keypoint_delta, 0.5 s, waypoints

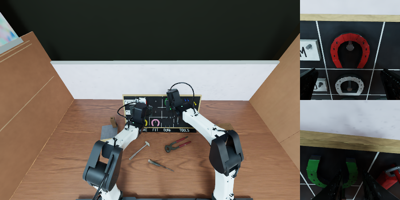R 144 616 575, 7 57 82, 99 -13 1, 27. L -65 630 545, 1 37 93, 100 1 -1, 83. Camera 849, -1 72 70, 100 2 0

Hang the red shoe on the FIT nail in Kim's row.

R550489430454494492459488517 L503501529508493502499494504
